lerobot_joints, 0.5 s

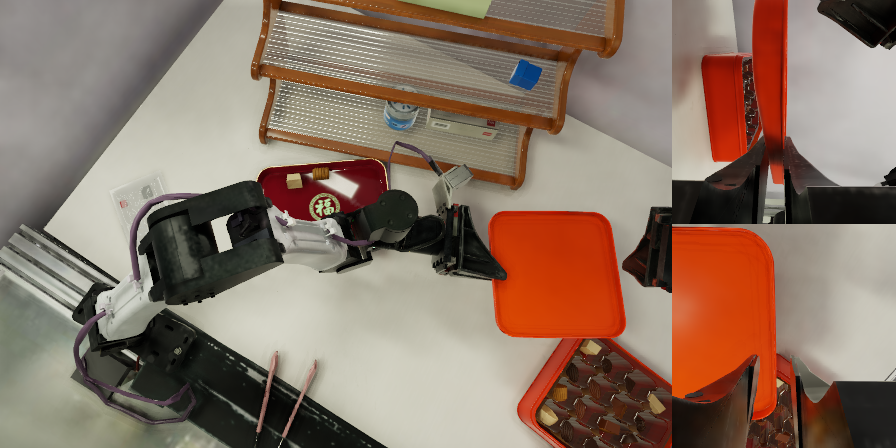R joints -2 118 116 -66 -13 -31, 457 -308 177, 39 21 -90, 50 -86 2, 22. L joints -46 133 70 60 27 -87, 363 -154 125, 38 -92 -3, -1 -4 100, 11. Camera 150 -2 761, 23 14 -96, 51 -86 0
{"right_j1.pos": -1.6, "right_j2.pos": 117.9, "right_j3.pos": 116.4, "right_j4.pos": -65.7, "right_j5.pos": -12.9, "right_j6.pos": -31.4, "right_grip.pos": 26, "left_j1.pos": -46.0, "left_j2.pos": 133.0, "left_j3.pos": 70.0, "left_j4.pos": 59.6, "left_j5.pos": 26.7, "left_j6.pos": -86.7, "left_grip.pos": 13}

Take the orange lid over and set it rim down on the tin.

{"right_j1.pos": -2.9, "right_j2.pos": 106.9, "right_j3.pos": 108.2, "right_j4.pos": -66.1, "right_j5.pos": -11.0, "right_j6.pos": -25.7, "right_grip.pos": 26, "left_j1.pos": -46.0, "left_j2.pos": 132.6, "left_j3.pos": 70.0, "left_j4.pos": 60.3, "left_j5.pos": 26.7, "left_j6.pos": -86.8, "left_grip.pos": 0}
